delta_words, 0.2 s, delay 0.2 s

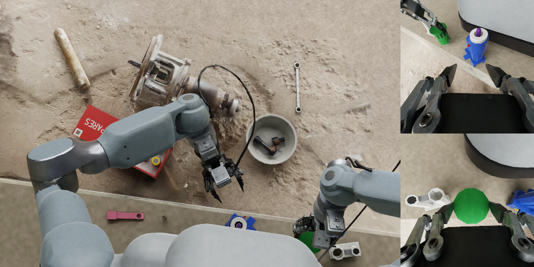R 315 1357 -26, -7 89 -45, -99 -1 14, 80. L 88 1312 101, 38 68 -63, -89 11 -43, 67. Camera 1551, 0 98 21, 100 0 0

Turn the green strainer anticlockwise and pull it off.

R right 4 down 2 tipright 1 close 41 L right 18 up 57 near 30 tipaway 19 cw 21 tipleft 7 open 1
